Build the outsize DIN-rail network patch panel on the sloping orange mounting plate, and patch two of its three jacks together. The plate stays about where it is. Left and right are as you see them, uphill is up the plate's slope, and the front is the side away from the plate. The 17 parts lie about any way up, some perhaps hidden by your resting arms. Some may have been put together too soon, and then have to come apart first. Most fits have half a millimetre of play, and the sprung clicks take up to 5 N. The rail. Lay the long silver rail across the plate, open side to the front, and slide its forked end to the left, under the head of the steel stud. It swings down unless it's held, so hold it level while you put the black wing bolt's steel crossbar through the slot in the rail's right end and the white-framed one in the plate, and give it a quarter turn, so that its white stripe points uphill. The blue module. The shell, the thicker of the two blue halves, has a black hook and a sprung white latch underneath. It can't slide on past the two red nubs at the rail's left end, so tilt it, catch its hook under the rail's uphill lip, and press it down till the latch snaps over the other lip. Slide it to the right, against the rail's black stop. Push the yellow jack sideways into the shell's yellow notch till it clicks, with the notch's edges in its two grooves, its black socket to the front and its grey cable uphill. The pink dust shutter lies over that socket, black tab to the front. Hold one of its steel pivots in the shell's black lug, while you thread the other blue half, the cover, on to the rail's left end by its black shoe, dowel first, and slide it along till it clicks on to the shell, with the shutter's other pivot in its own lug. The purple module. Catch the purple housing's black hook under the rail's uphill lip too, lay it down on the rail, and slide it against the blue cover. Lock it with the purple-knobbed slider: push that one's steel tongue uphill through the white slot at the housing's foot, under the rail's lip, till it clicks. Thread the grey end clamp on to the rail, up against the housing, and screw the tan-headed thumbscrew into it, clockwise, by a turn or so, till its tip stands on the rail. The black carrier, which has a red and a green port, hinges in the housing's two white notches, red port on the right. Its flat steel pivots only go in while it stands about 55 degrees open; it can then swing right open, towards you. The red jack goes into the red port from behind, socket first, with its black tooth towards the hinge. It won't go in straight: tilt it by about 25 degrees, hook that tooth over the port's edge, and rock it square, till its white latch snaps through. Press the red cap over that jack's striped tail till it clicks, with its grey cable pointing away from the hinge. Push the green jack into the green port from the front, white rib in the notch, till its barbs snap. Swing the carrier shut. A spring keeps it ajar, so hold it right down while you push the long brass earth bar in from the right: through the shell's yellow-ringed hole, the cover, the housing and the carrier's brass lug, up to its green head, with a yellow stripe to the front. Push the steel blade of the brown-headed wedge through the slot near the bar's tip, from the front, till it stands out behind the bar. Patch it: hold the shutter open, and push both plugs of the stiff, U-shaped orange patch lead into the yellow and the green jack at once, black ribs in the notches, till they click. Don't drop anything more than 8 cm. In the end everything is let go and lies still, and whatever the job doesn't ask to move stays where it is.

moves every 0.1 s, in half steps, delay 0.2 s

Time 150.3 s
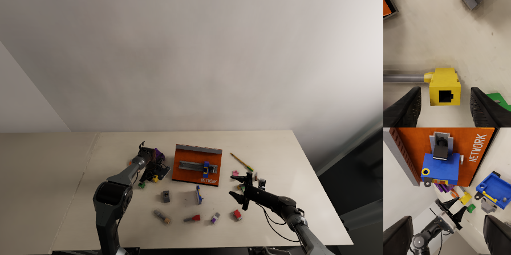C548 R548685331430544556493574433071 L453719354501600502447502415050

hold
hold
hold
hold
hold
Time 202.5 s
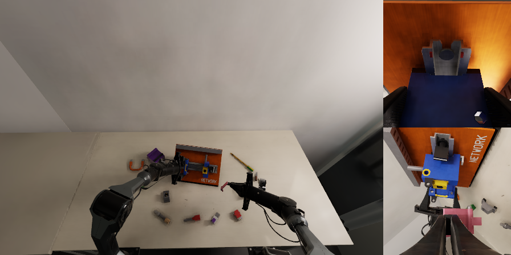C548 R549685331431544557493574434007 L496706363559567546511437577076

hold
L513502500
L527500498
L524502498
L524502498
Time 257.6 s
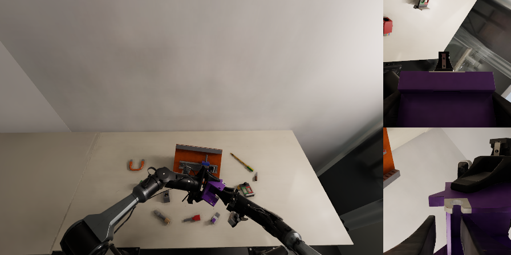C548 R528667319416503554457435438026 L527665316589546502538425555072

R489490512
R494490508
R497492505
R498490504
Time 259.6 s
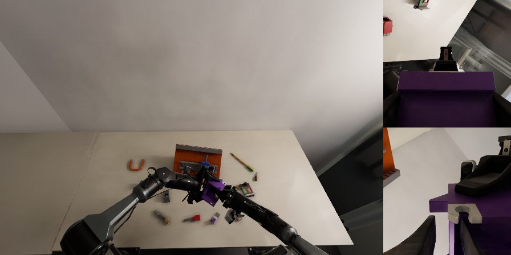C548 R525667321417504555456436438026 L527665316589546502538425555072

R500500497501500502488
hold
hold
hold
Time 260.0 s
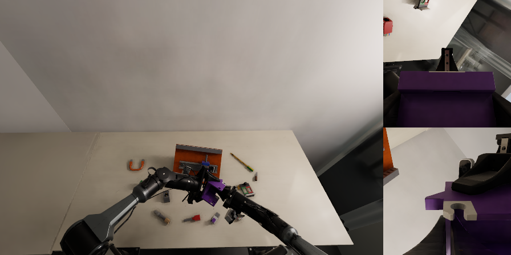C548 R525666321417503555456436437004 L527665316588547502538426555072

hold
hold
hold
hold
hold
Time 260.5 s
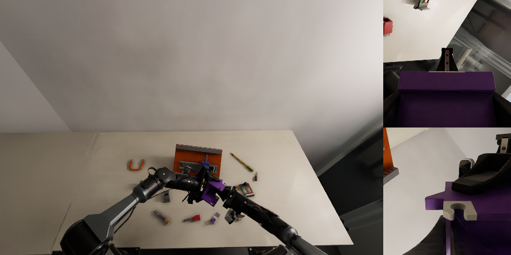C548 R525666321417503555456436437004 L527665316588547502538425555072

hold
L499498498498500501514
L500498497498500501514
L482490497500500500512
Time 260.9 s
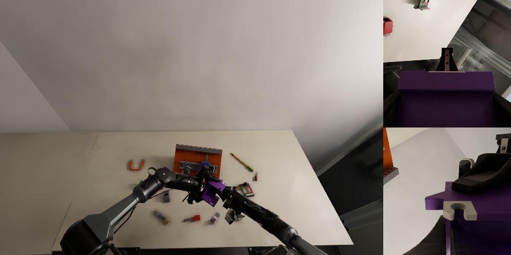C548 R525666321417503555456436437004 L527665316588547502538425555072

L463482497
L449478496
L445484494
L448488495
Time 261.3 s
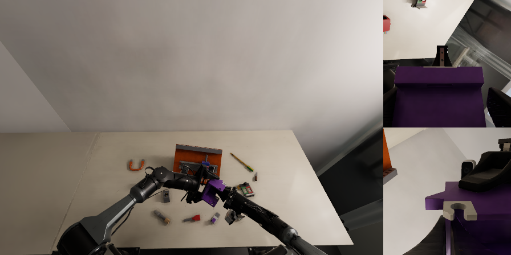C548 R525666320416502555457435437004 L524662316589545503536425555084

L454490495
L461494494
L472502495
L476504494498502507500
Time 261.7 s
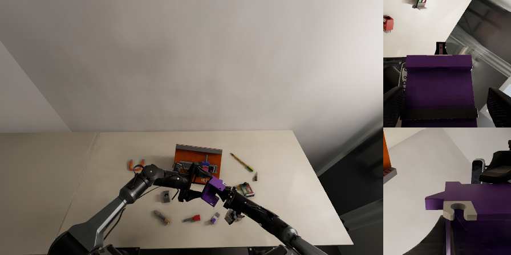C548 R525666321416502555457435437004 L517658316589545503536424555085

L479506494498502507500
L478504495
L479500497
L479498497
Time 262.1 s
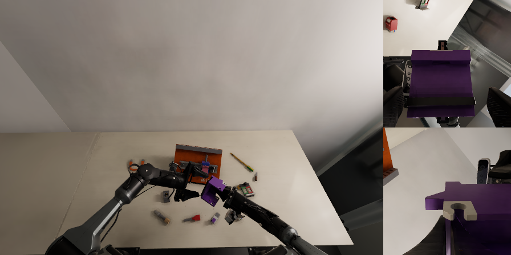C548 R525666321417503555457435438004 L514657316589546503537425555085

L479498497
L485500497
L490502498
L495504497
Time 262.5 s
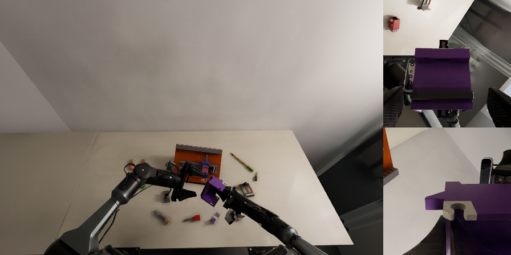C548 R525666321417503555456435437004 L511656316589546502537426556085

L496504498
L496504498
L496504498
L496504498
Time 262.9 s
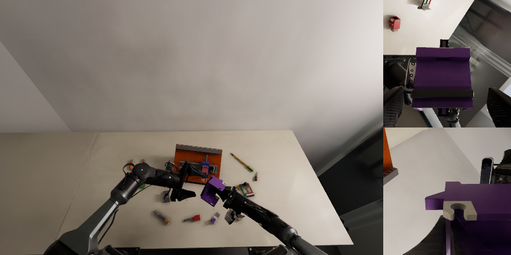C548 R525666321417503555456435437004 L511656315589546502537426556085

L497502500
hold
hold
hold
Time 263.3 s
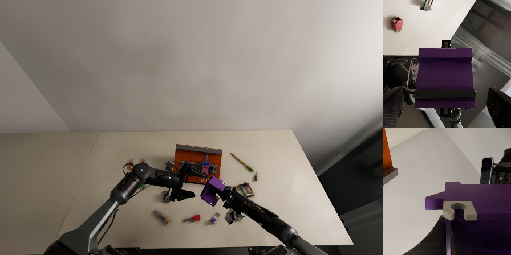C548 R525666321417503555456436437004 L510656315588547502538426555085

R497488521499506498497 L490508501510502505500
R495478544496510498497 L480514501518504511500
R491454587487520500497 L453528504539510530495
R489434620478530505497 L430544507555516545495
R488414637471538512497 L407552511565522557493
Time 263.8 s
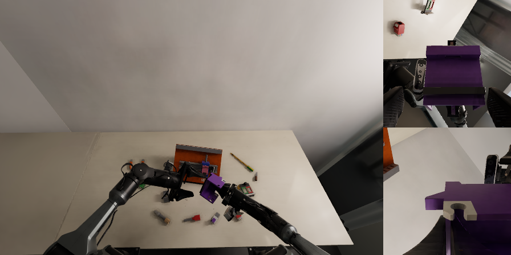C548 R524664325418504557453437438004 L508657315586550504542424550084

R487408638466542516497 L395552516570524563500
R486406625464540520497 L384546521567526569494
R486408612464540520497 L376542525564524572500
R490412596463540518497 L367532527561524574495
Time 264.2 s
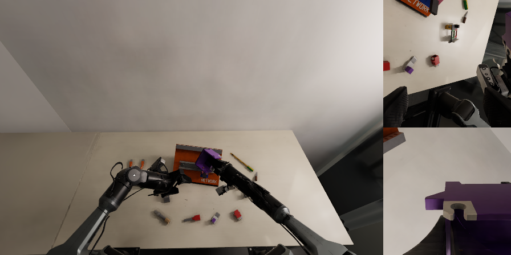C548 R521650347430509571445429456004 L493663318569570516568429517076

R494418585463542516497 L363522528558524577500
R491430566461538523497 L360508528554522578500
R486440551462534530497 L359500526549520579500
R473508536451532532497 L385496520538516565500
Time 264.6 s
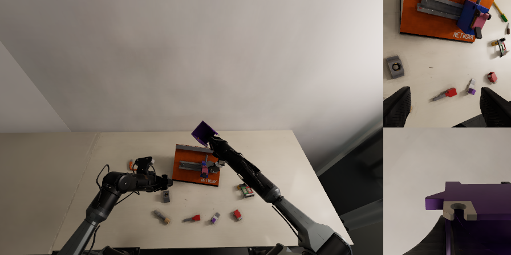C548 R519634364447517583445419481004 L472666322542584536591460487070

R465570527438530529497 L412496515526512552500
R461632515428534527497 L451500508512506529500
R458666507423536524497 L477504504505504515500
R461674489425542523497 L493506501
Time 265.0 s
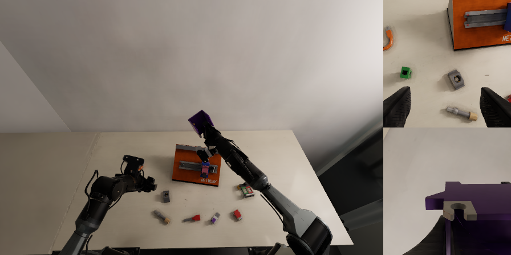C548 R514636370459533585457411513004 L454664325517584551597496474070

R466672479428546520497 L498506501
R472668464432552516497 L500506500
R477664454434556512497 L501506502
R486660441439562505497 L501506502
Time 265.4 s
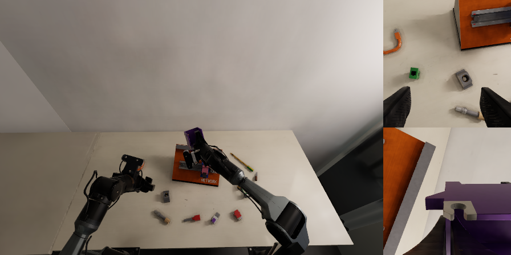C548 R507666369473563573473422557004 L453664325514584552596500474070

R494658431442566500497 L501504502
R505636441456558495497
R513618454466548495497
R519576479482530497497
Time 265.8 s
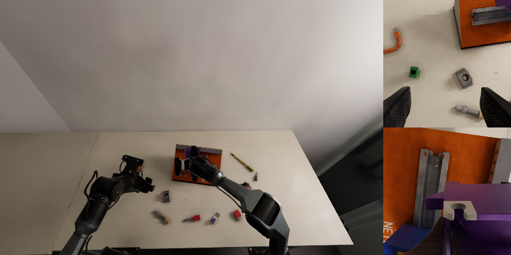C548 R505693359493584554497446584004 L452664325514585551596500473070

R520546496492518499497
R517520501497510500497
R513508502
R508502503
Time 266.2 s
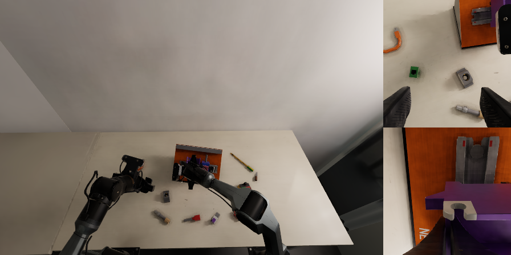C548 R506706355503589545509455589004 L452664325514585551596501473070

R507500502
R507500502
R507500502
R506500500
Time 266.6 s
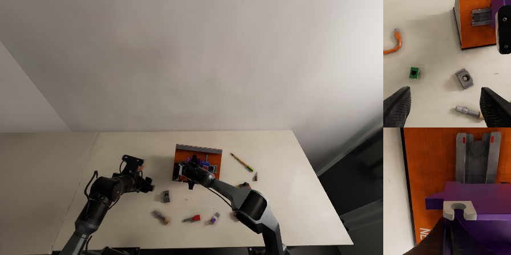C548 R506707355504589545510455589004 L452664325514584552596501473070

hold
hold
R500494500
R498494501
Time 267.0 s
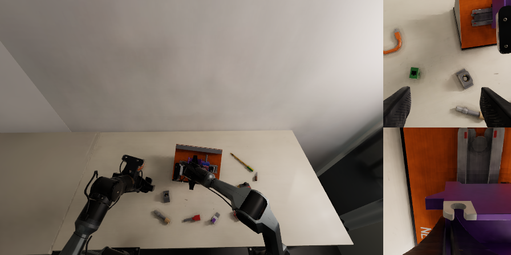C548 R507708355505590544511456589004 L452664325514584552596501473070

R498494501
R498494501
R500496500
R500496500
R498496501
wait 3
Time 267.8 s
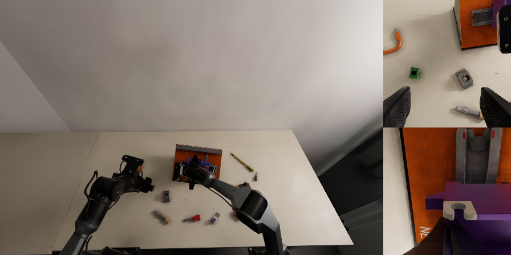C548 R507707355504590544511456589004 L452664325514584552596501473070

R503504503
R504508507
R506514510500498500497
R509520511
R508520506
R505518503
R503516500
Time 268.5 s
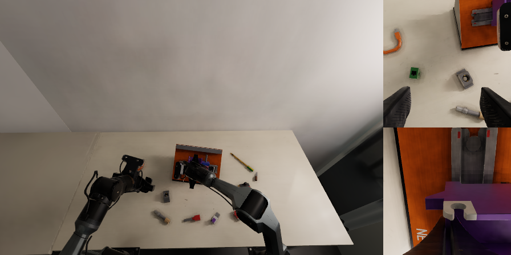C548 R508708357503589545512455588004 L452664325514584552596501473070

R504516499
R504516499
R502518493
R499516490
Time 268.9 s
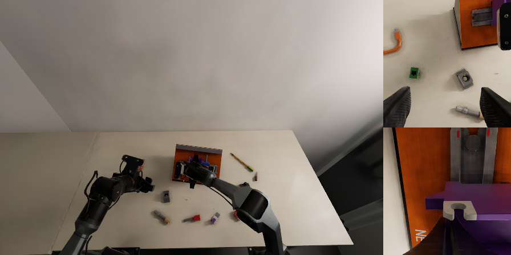C548 R508708357503589545512455588004 L452664325514584552596501473070

R498516486
R497516484
R498512486
R499508490
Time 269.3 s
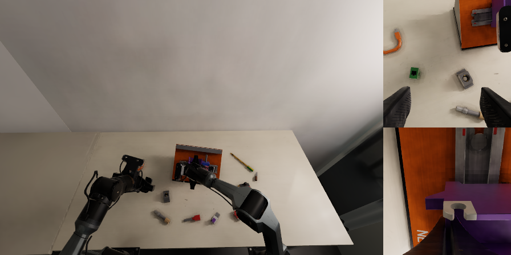C548 R508710356503589545511455589004 L452664325514584552596501473070

R499506493
R500504494
R500504494
R500504494
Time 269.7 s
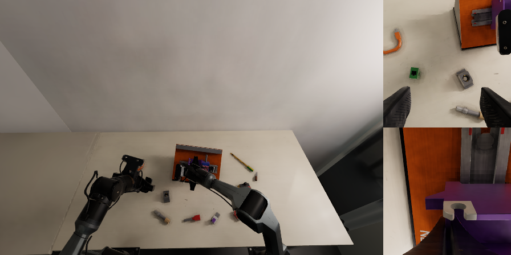C548 R508710356503589545510455589004 L452664325514584552596501473070

R502502496
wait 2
R502506499507500499497
R500508500514500498497
R501510502519500497497
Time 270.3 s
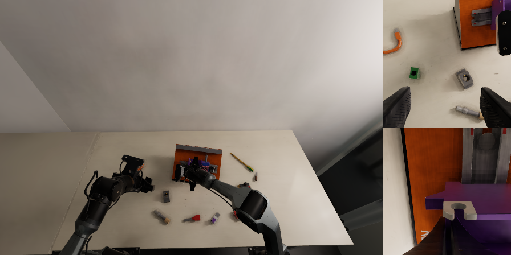C548 R508711355504589545510455589004 L452664325514584552596501473070

R501510502519500497497
R501510502520500496497
R503512503521500497497
R503512503521500497497
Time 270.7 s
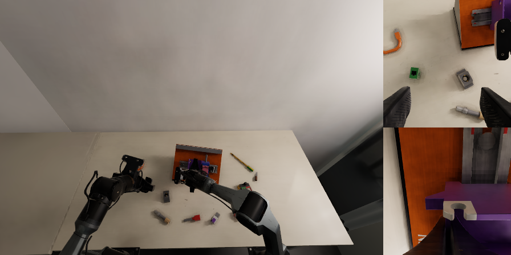C548 R508712356505584554510446583004 L452664325514584552596501473070

R503512503521502497497
R503508503514502498497
R500504503507500499497
hold
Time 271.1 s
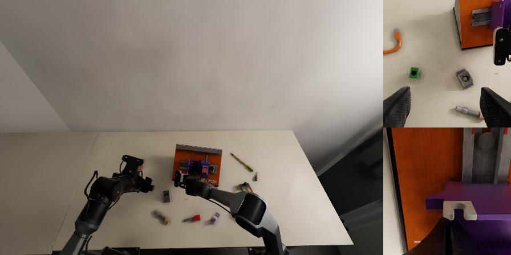C548 R508714357505578563509437577004 L452664325514584552596501473070

hold
hold
R500502500502500499517
R500502500502500499517
R500502500500500500512
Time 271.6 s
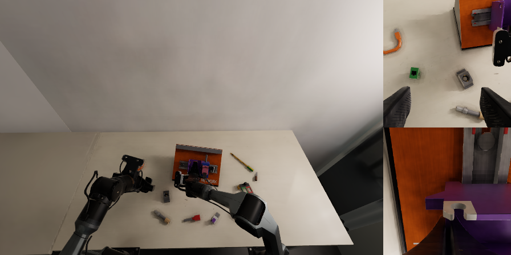C548 R508714357505576565509434575006 L452664325514584552596501473070

hold
hold
hold
hold
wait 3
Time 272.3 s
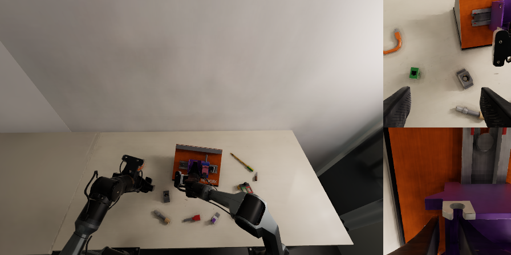C548 R508714357505575566509434575019 L452664325514584552596501473070

R501494492 L504518502492492494500
R500488484 L511536504483486486500
R498466467 L520570504465468469500
R495442454 L528596505451454455500
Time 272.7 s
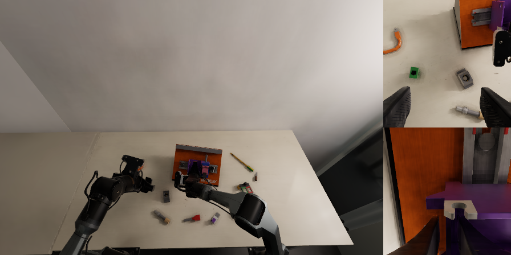C548 R508714356505575566508434575019 L452665325514585551597500474070

R491408434 L533608501440442446505
R492390420 L531606500438436443505
R503400408493498495507 L528596499439430444505
R514414403487492490507 L527586501440426446500
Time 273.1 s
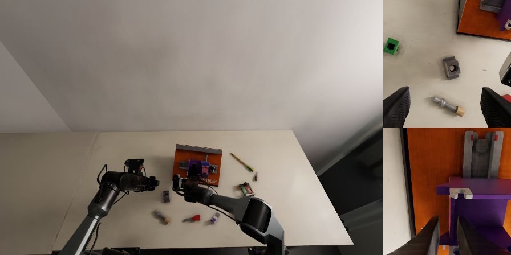C548 R507706348505575565507434575019 L456681326522593531597476502073

R539466411469476476507 L524578500440424449500
R564512418457462466500 L521572500441422450500
R580550418445446460506 L517566501441422453500
R586566416439436463505 L515560503441420453500
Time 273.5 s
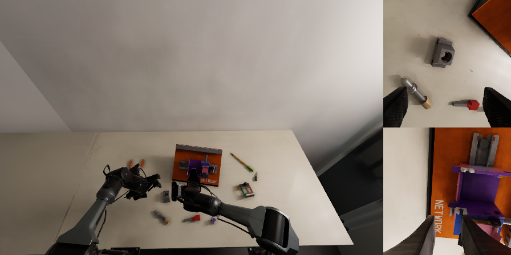C548 R507695335505579561499439579027 L459695325537592513581461544076

R576562408438430474505 L511556506441420456500
R565554404439426484500 L508552509442418457500
R551546403442426497500 L503550513442418460500
R544540404447428506500 L499550514443418462500
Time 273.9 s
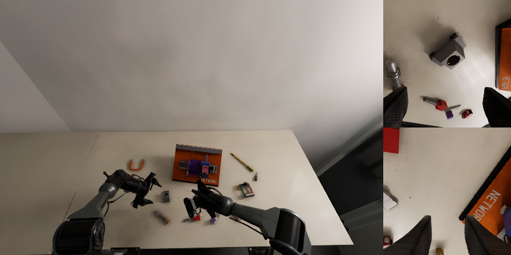C548 R524706319511595530456477587035 L461708325556583504538470587076

R530540421458442512500 L509546513453432467500
R517542440471456515500 L516544513464444473500
R504536468484476512500 L522534510477466483500
R497528487494490508500 L523524509488480489500
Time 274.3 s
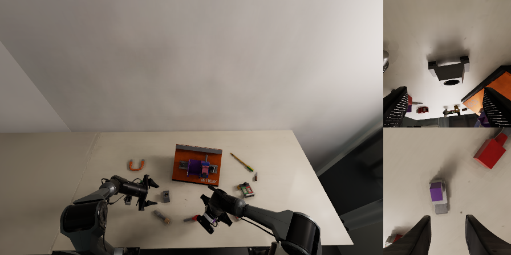C548 R532714304505600504426501568036 L461717327568573507495495600076

R496514498500498506500 L518510506495492494500
R496508501 L514502501498496494500
R497504500 L510498499
L509496498
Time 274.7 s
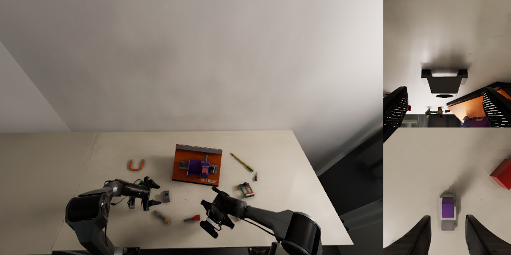C548 R532718302501600499421501562036 L463721328570571511483502598076

L509496498
L509496498
L507496496
L507496496
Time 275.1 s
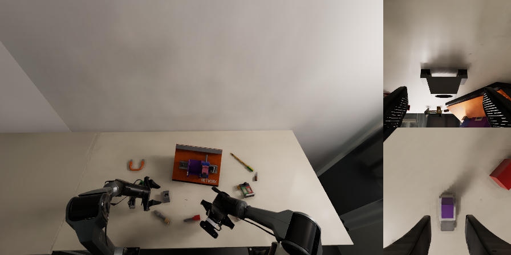C548 R532718302500600500421500562036 L463721329570571511482503598076

L505498496
L503498497
L503498497
L503498497
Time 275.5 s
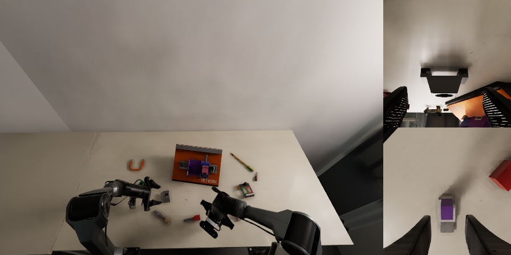C548 R532718301500600499422500562036 L464721329570570511482503598076

hold
hold
hold
R500510500
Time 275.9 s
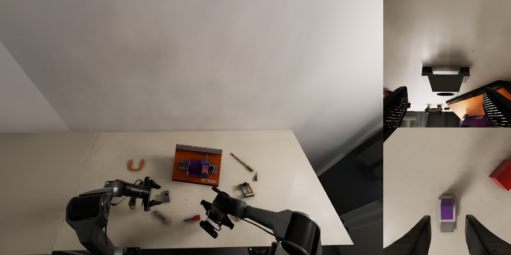C548 R532718301500600499422500562036 L464721328571570511482503598076

R499518498
R500528497
R499530498
R499528498
R496516498
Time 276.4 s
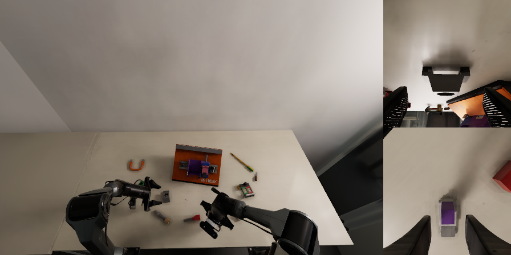C548 R532721301500600499422501562036 L464721328571570511482503598076

R496514498
R497514500
R499516498
R497518497
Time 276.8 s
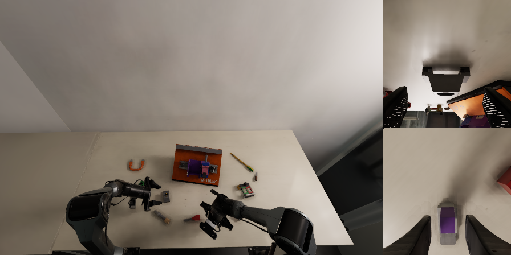C548 R532724301500600499422501562036 L464721328571570511482503598076

R497518497
R499512498
R499504498
hold
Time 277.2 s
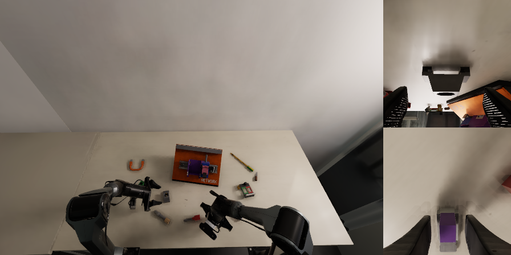C548 R532727301500600499422501562036 L464721328571570511482503598076

hold
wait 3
R499500498500498500465
R499500498500498500465
R499500498500498500479
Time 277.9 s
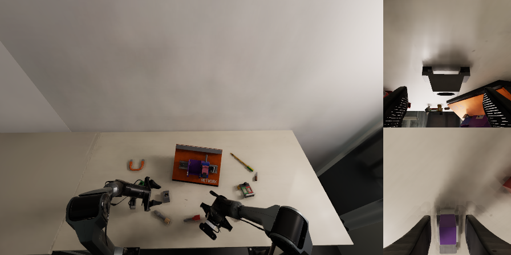C548 R532728301500600499422501562029 L464721328571570511482503598076

R499500498500500500488
R500500500500500500488
R500500500500500500488
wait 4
L507506502
L513512502
L520520504
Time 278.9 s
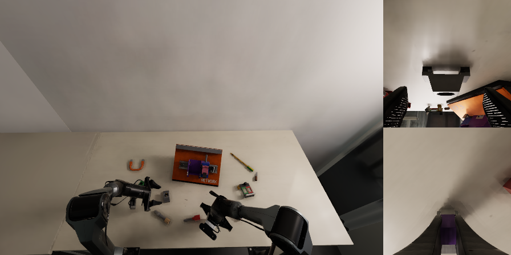C548 R532728301500600499422501562014 L464721328571570511482503598076

L521524506
L518526508
L508520506
L505518506
